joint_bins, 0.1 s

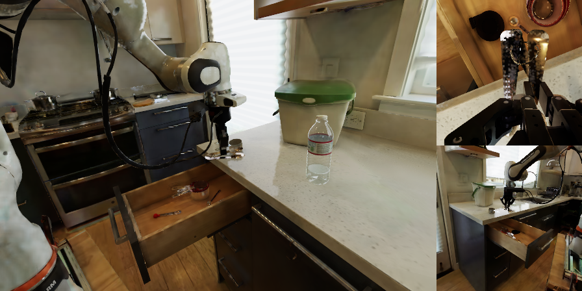R joints -12 8 12 -122 -2 132 38, 567 -8 58, 1 1 -100, 62 79 2, 14. Camera 77 -487 380, 64 65 -40, 69 -72 -8

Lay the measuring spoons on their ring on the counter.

128 133 128 135 127 125 126 1
